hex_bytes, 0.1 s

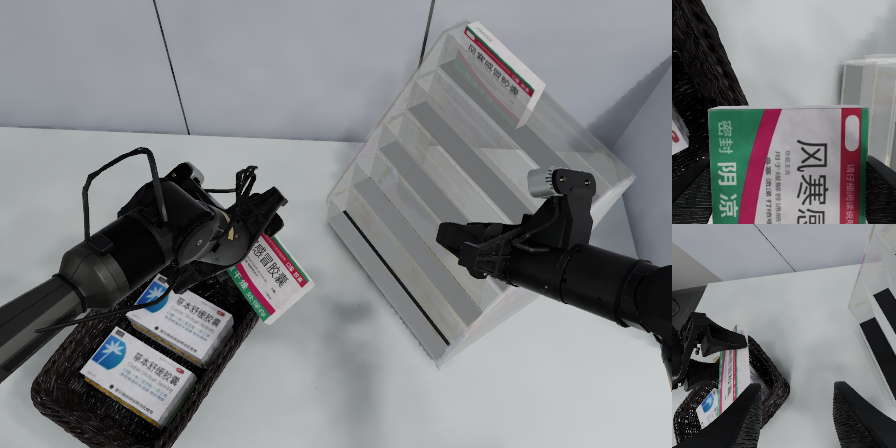R 155 557 314, -62 53 59, 77 55 32, 39. L -86 682 361, 19 91 37, 74 -38 55, 73. Camera 897, 3 86 50, 100 -4 0

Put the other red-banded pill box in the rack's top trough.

7AA7D083183780C8849AD7D68887F37837D784D4E8
